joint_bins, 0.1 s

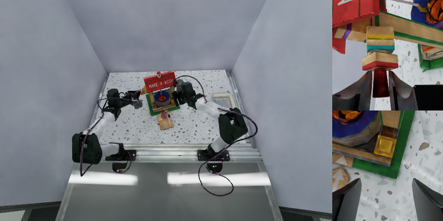R joints 31 88 60 -12 -1 -1, 358 -88 133, 66 41 -64, 53 -85 1, 59. L joints -6 67 39 7 43 77, 357 179 215, 62 -75 -24, -48 -13 -87, 17. Camera -208 -47 932, 51 5 -86, 1 -100 -5

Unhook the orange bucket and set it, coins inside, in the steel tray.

128 128 128 128 128 128 178 128 129 129 128 128 128 32
